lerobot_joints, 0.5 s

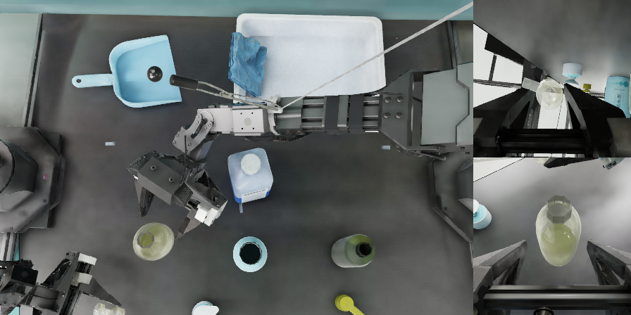R joints -6 41 -17 62 56 -96, -84 138 92, -69 42 -59, 53 85 -1, 64. L joints -62 -5 60 -79 -32 -143, -234 218 70, -26 -72 -64, 96 -23 -13, 30. Camera -160 5 803, 26 1 -97, 2 -100 -1
{"right_j1.pos": -5.8, "right_j2.pos": 41.3, "right_j3.pos": -16.9, "right_j4.pos": 62.4, "right_j5.pos": 56.5, "right_j6.pos": -96.4, "right_grip.pos": 99, "left_j1.pos": -62.0, "left_j2.pos": -4.9, "left_j3.pos": 60.4, "left_j4.pos": -78.8, "left_j5.pos": -32.5, "left_j6.pos": -143.1, "left_grip.pos": 46}

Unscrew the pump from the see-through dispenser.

{"right_j1.pos": -5.8, "right_j2.pos": 41.3, "right_j3.pos": -16.9, "right_j4.pos": 62.4, "right_j5.pos": 56.5, "right_j6.pos": -96.4, "right_grip.pos": 100, "left_j1.pos": -80.8, "left_j2.pos": 7.1, "left_j3.pos": 48.7, "left_j4.pos": -113.7, "left_j5.pos": -57.0, "left_j6.pos": -141.7, "left_grip.pos": 22}
